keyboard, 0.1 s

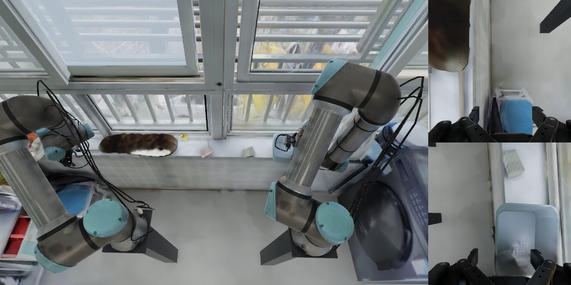R 418 1158 634, 1 99 15, 10 -15 98, 87. L -816 1197 623, 0 100 0, -2 0 -100, 88. Camera 1310, -2 86 52, 100 2 0

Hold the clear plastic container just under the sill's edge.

-
